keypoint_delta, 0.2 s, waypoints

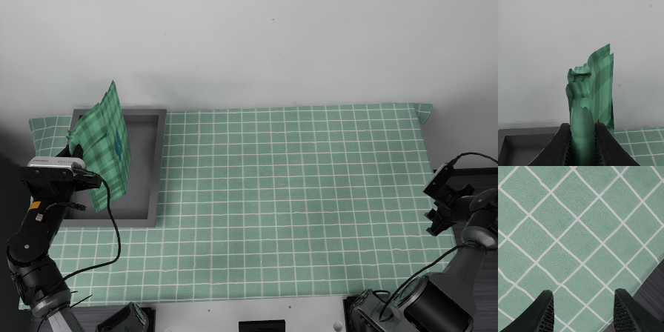R 467 876 238, 1 97 25, 67 -19 72, 36. L -353 657 300, 3 28 96, 100 1 -4, 12. Camera 1046, 0 93 38, 100 0 0

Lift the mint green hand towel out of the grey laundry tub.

R499500499504498506499499499 L519491494510519490534517494
